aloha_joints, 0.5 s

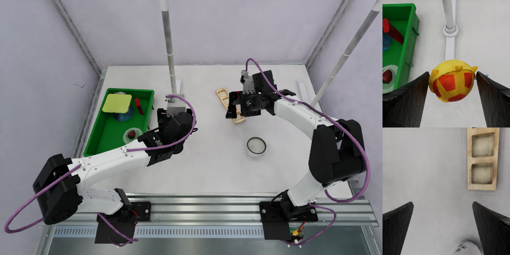R joints 15 96 67 -24 -19 8, 371 -139 110, 46 46 -76, 32 -88 -35, 84. L joints -53 77 49 -8 -51 -23, 304 104 180, 93 5 -37, 2 -100 -8, 65. Camera -118 20 847, 50 3 -87, 0 -100 -4
[-0.933, 1.347, 0.858, -0.135, -0.885, -0.408, 0.77, 0.268, 1.670, 1.162, -0.417, -0.337, 0.147, 0.98]

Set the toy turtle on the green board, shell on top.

[-0.782, 1.369, 0.992, -0.515, -0.863, -0.932, 0.29, 0.254, 1.560, 0.901, 0.001, -0.193, 0.025, 0.99]
